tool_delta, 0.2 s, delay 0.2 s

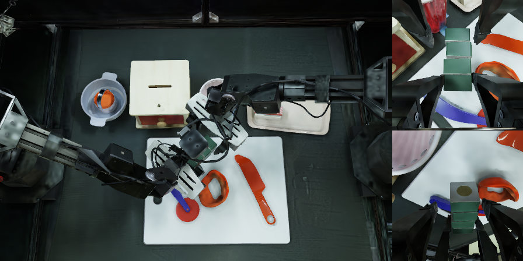R 20 887 268, -18 97 -18, 72 1 -70, 59. L -15 901 224, 41 80 43, 71 1 -71, 36. Camera 991, 0 95 32, 100 0 0

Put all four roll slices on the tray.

R502506509499501499493 L500500500500500500488
